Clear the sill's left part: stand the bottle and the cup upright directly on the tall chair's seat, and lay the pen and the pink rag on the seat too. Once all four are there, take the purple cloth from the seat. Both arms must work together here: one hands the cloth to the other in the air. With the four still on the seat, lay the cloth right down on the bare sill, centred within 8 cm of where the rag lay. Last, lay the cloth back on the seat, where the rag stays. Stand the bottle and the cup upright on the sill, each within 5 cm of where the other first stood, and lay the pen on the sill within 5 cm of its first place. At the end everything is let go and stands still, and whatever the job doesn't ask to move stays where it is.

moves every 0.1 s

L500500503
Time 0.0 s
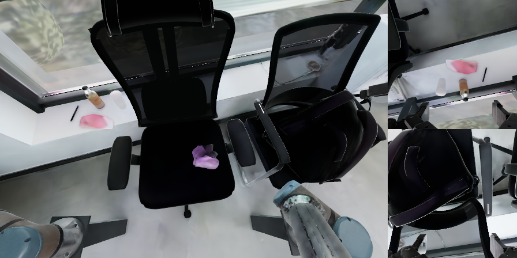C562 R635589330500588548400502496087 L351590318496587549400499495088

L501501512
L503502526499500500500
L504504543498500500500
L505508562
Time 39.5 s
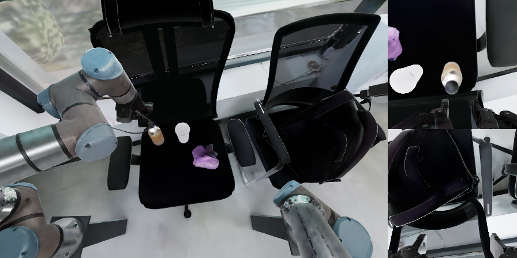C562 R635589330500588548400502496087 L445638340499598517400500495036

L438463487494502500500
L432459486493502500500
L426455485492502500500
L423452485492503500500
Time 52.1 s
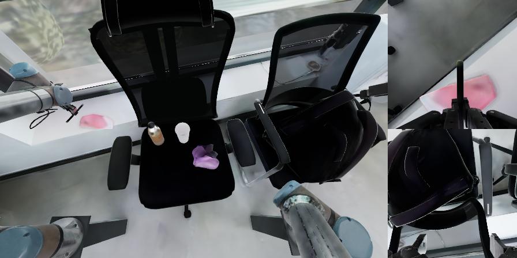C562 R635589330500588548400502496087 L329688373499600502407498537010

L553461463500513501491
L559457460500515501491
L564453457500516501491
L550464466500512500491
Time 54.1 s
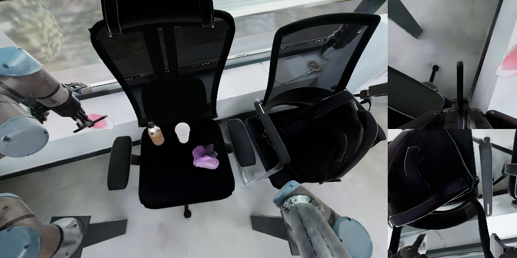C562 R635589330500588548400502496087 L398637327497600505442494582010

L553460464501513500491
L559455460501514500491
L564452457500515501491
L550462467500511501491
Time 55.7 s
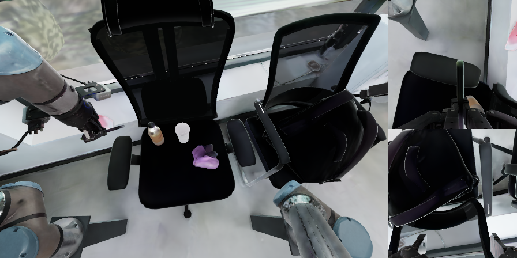C562 R635589330500588548400502496087 L427615308498600506463493593010

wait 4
L503504502
L514514505
L530531511
L548551515
L565573518
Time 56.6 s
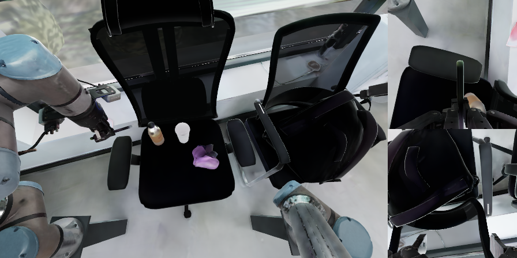C562 R635589330500588548400502496087 L431619310498600506463493593010

L577594518
L562579514
L565592510
L566605505
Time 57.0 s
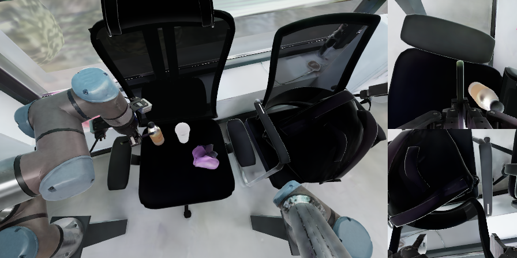C562 R635589330500588548400502496087 L450642314498600506463493593010

L552586502
L553601497
L550611491
L548623486
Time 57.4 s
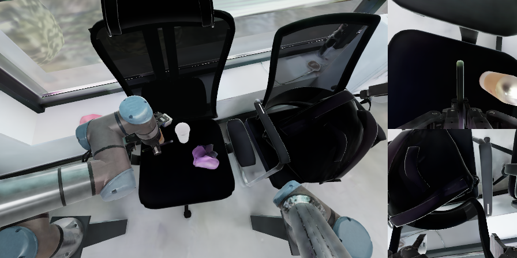C562 R635589330500588548400502496087 L462662315498600506463493593010

L535599487
L529599483
L522594480
L517591478
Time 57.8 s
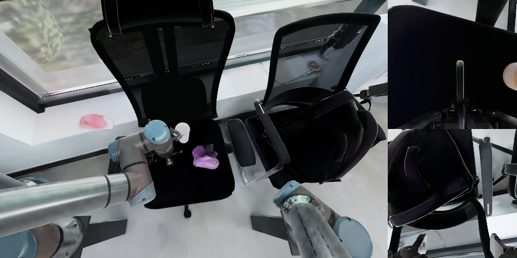C562 R635589330500588548400502496087 L471688312498600506463493593010

L512581479
L507563482
L503541488
L501524492
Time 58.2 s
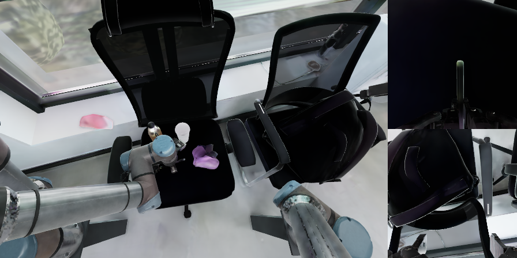C562 R635589330500588548400502496087 L474707307498600506463493593010

L500513495
L500507497
L500503498
L500502499
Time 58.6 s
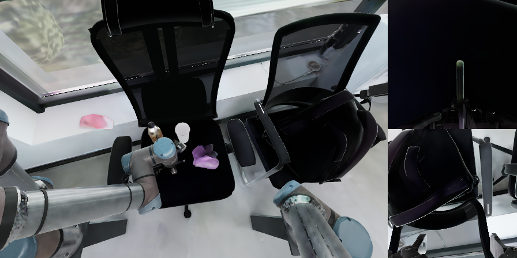C562 R635589330500588548400502496087 L474709306498600506463493593010

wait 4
L500500500
L500501500
L500502500
L500503500
L500504500
L500504500
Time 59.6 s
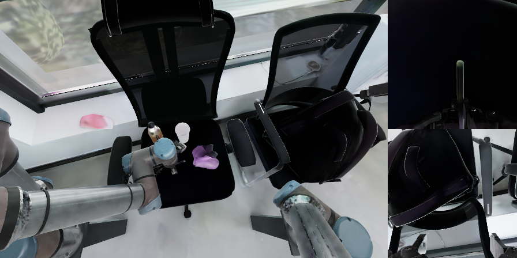C562 R635589330500588548400502496087 L474710306498600506463493593010

L500504500
L500504500
L500505500
L500505500
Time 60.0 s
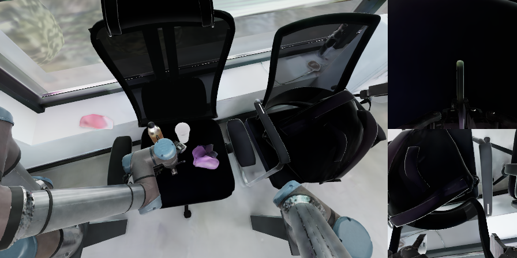C562 R635589330500588548400502496087 L474711306498600506463493593010

L500504500
L500503500
hold
hold
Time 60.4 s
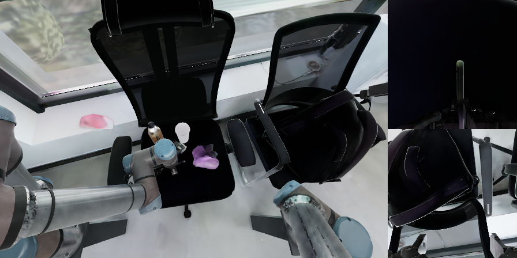C562 R635589330500588548400502496087 L474712306498600506463493593010

hold
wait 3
L500499500500500500517
L500499500500500500517
L500499500500500500517
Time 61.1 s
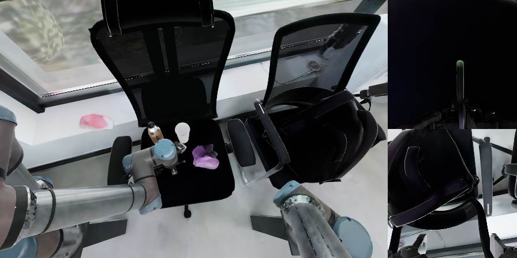C562 R635589330500588548400502496087 L474712306498600506463493593013

L500499500500500500517
L500485500500499500510
L500471500
L500450500500490500528
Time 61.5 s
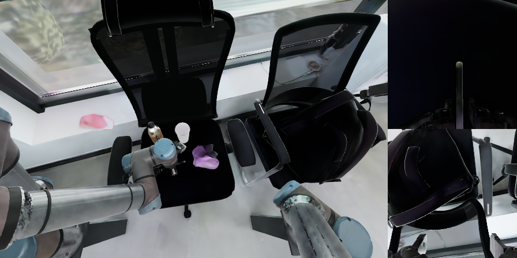C562 R635589330500588548400502496087 L474709306497600506463493593026

L501434501501483499528
L500423501501475499528
L498417501501471499528
L492417502500468498514
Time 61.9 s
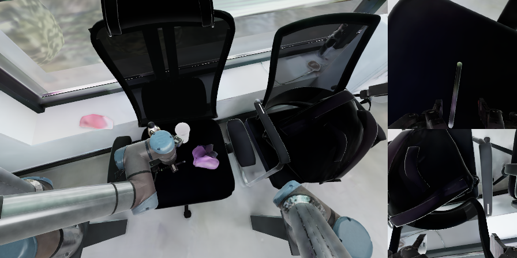C562 R635589330500588548400502496087 L474692306497600506447493584054

L485419504500467498500
L474424506500466498500
L465429508500466498500
L453436511500466499500
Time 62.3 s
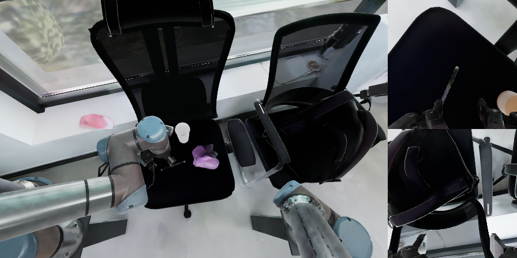C562 R635589330500588548400502496087 L468674307496600505426494566054

L444441513500466499500
L436446515500466499500
L432449516500466498500
L429452516500466498500
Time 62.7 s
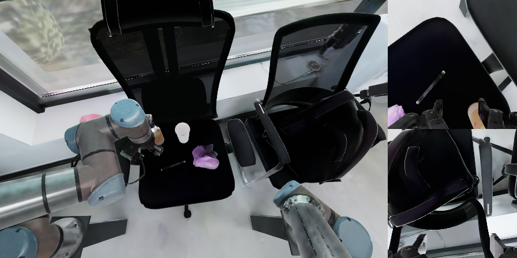C562 R635589330500588548400502496087 L456662310496600504411494546054

L428453515500466499500
L427454515500466499500
L427454515500466499500
L427454515500466499500
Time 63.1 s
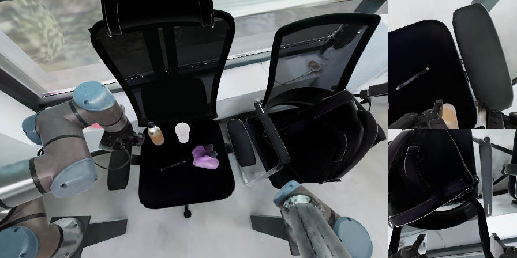C562 R635589330500588548400502496087 L436649314496600503401495516054

L428453516501466498500
L427452516501466498500
L427452516501466498500
L431454515500468499500
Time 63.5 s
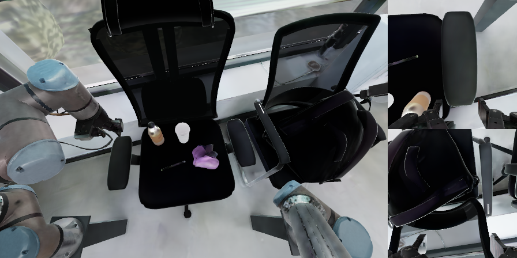C562 R635589330500588548400502496087 L419638318496600502401496488054

L435457514500470499500
L453469510500478499500
L469479507500486499500
L483488504500492499500
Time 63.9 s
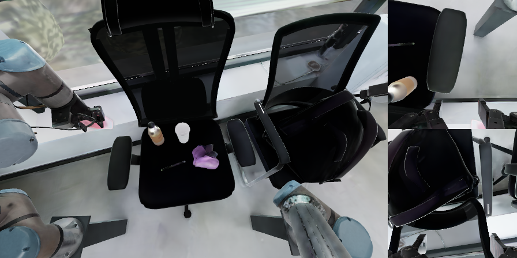C562 R635589330500588548400502496087 L406630321496600502405497468054

L492493502500496500500
L496496502
L498498501
hold
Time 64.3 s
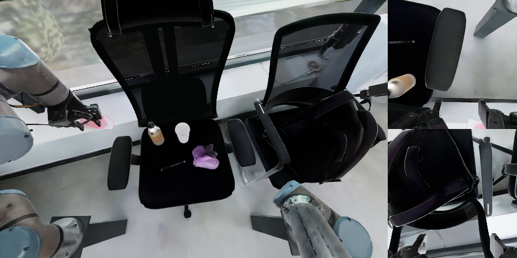C562 R635589330500588548400502496087 L405629321496600501406497466054

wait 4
L501502504500499500500
L500507515500496499500
L498516532500491499500
L493527552500485499500
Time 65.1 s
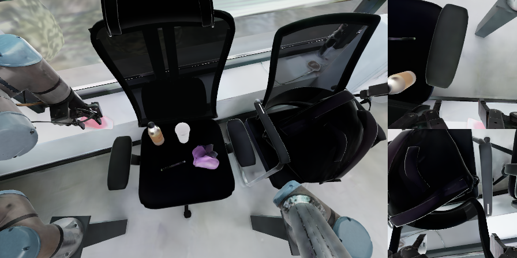C562 R635589330500588548400502496087 L404630325496600501407497463054

L485541573500478499500
L474557591500472499500
L460574606500467499500
L464562585500473499500
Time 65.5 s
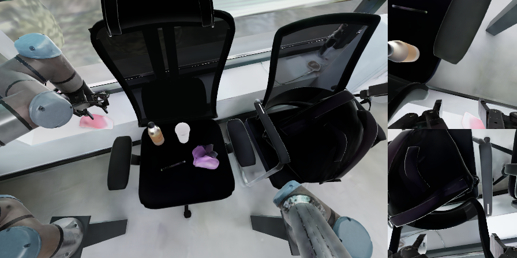C562 R635589330500588548400502496087 L399642345497600501417498444054

L450575590500471499500
L433590592500468499500
L443575573500474499500
L425592576500470499500
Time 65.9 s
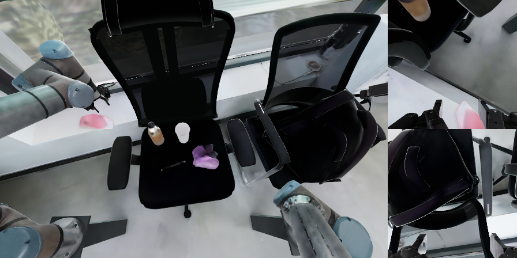C562 R635589330500588548400502496087 L386661366497600500433498426054

L442570554500478499500
L423588556500474499500
L406605554500471499500
L421588542500476499500
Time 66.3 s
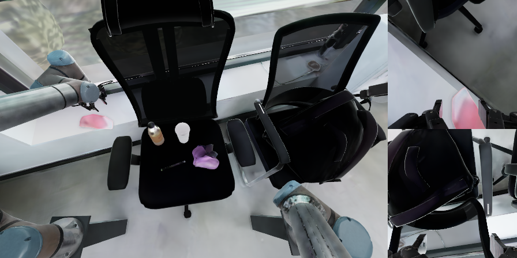C562 R635589330500588548400502496087 L368681380498600500451499413054

L407602537500473499500
L431575524500480499500
L420586519500478499500
L415592513500477499500
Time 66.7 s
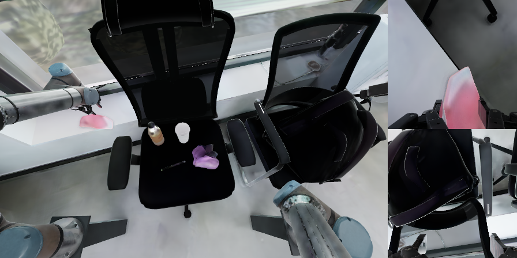C562 R635589330500588548400502496087 L349702387499600500469499405054

L431575508500482499500
L431576503500482499500
L439568499500484499500
L450556497500487499500
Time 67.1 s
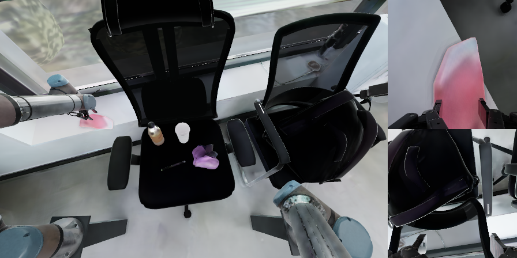C562 R635589330500588548400502496087 L332720388499600499484499401054

L465540497500491499500
L479525498500494500500
L489513499500497500500
L495507499
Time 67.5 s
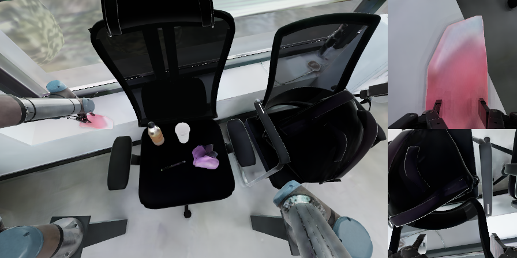C562 R635589330500588548400502496087 L325728388500600499490499401054

L497504499
L499502499
hold
hold
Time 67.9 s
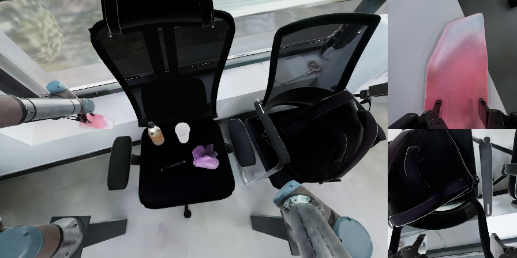C562 R635589330500588548400502496087 L325728388500600500490500400054

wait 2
L500501500
L501502500
L501503501
L501503501
L501503502
L502503503
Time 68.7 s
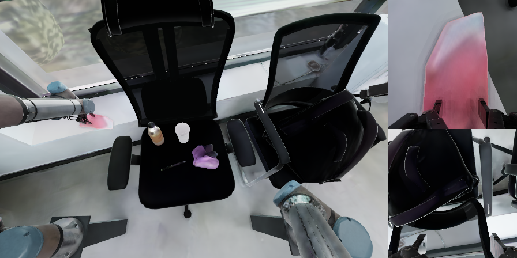C562 R635589330500588548400502496087 L325729388500600499490499400054

L502503503
L502503503
L502503503
L502503503
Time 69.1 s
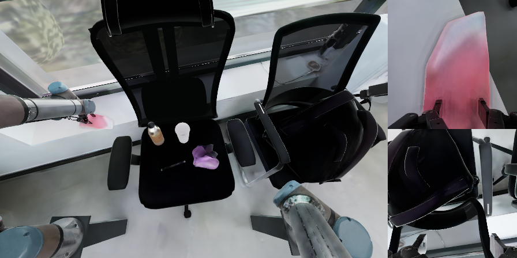C562 R635589330500588548400502496087 L325730388500600499490499400054

L502503503
L502503503
L502503503
L502503504
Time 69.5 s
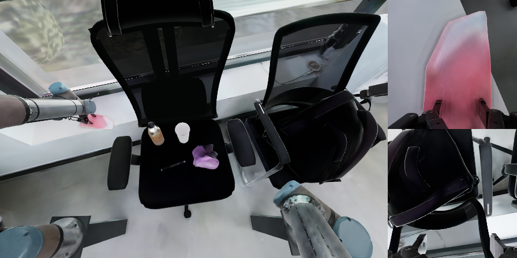C562 R635589330500588548400502496087 L325731388500600499490499400054

L502502503
L502502503
L501502502
L501503502
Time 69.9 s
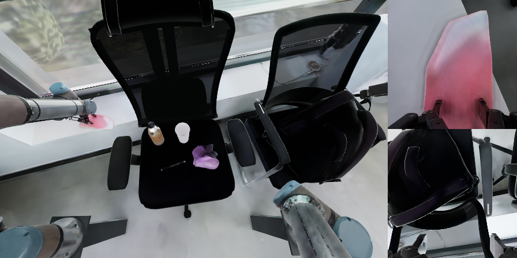C562 R635589330500588548400502496087 L325732388500600499490499400054

L501503502
L501503502
L501503502
L501503502
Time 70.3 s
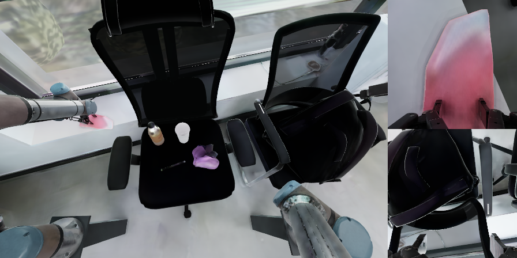C562 R635589330500588548400502496087 L325733388500600499490499400054

L501503502
L501503502
L501503502
L501504502
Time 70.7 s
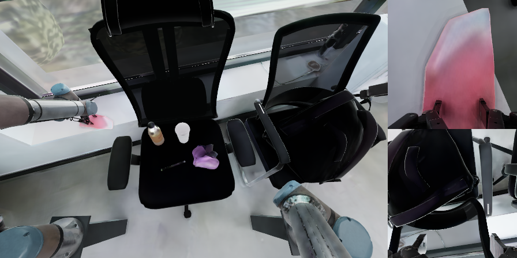C562 R635589330500588548400502496087 L325734388500600499490499400054

L501504502
L501504502
L501503502
L501503502
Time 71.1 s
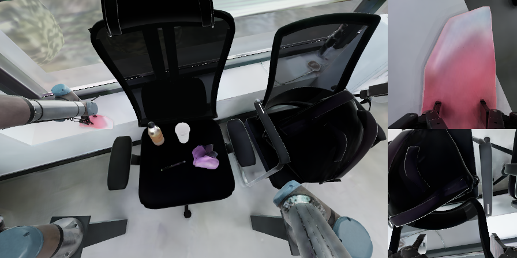C562 R635589330500588548400502496087 L325735388500600499490499400054

L501503502
L501503502
L501503502
L501504502
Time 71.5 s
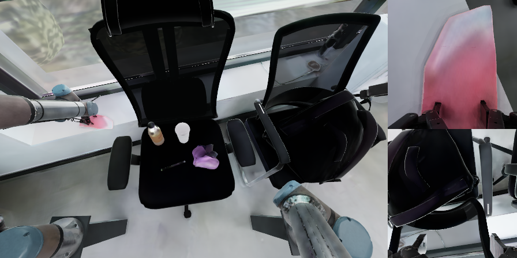C562 R635589330500588548400502496087 L325736389500600499490499400054

L500500500
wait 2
L500498499
L500497499
L500496499
L500495500
L500495500
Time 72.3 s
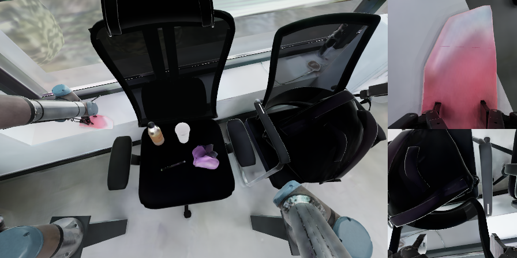C562 R635589330500588548400502496087 L325736388500600499490499400054

L500495501500500500460
L500496501500500500460
L500496501500500500460
L500496501
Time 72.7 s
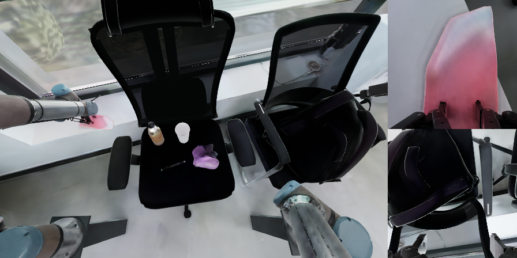C562 R635589330500588548400502496087 L325735389500600499490499400041

L500497501500500500460
L500498500500500500472
L500497501500500500472
L500497501500500500472
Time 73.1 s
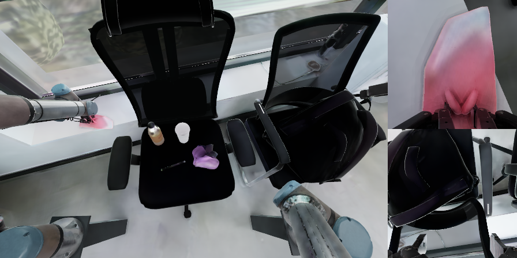C562 R635589330500588548400502496087 L325735388500600499490499400028

L500497501
L500498501
hold
hold
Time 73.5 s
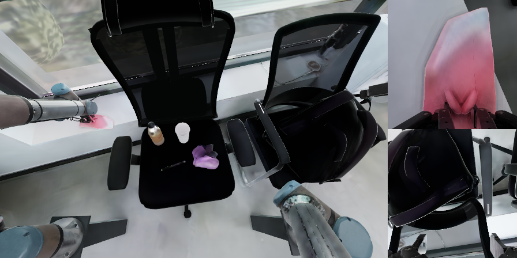C562 R635589330500588548400502496087 L325734389500600499490499400028

hold
hold
L500501500500500500474
L500502499500500500475
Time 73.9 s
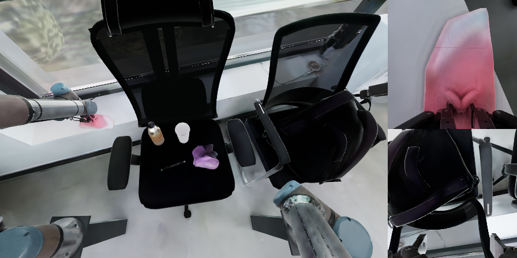C562 R635589330500588548400502496087 L325733389500600499490499400021

L500502499500500500478
L500503499500500500480
L500503499500500500480
L500503498500500500480
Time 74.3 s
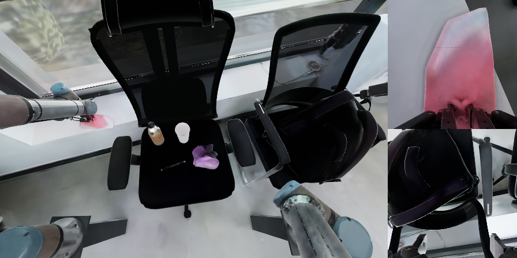C562 R635589330500588548400502496087 L325733389500600500490500400020

L500503498
L500503498
L500502498
L500502498
L500488498
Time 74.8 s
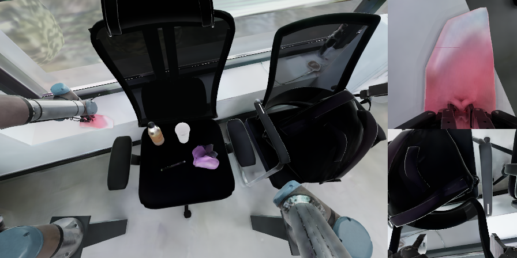C562 R635589330500588548400502496087 L325734389500600500490500400020

L500474498
L501451496
L502430497
L510420487
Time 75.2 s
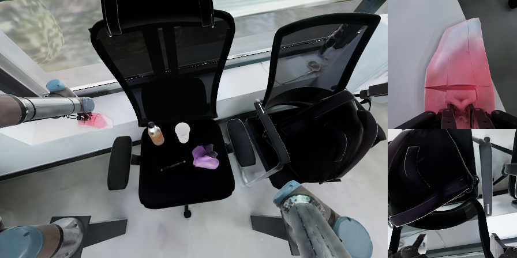C562 R635589330500588548400502496087 L325725388500600499490499400020

L517416477
L517435478
L524440468500499500490
L530444460
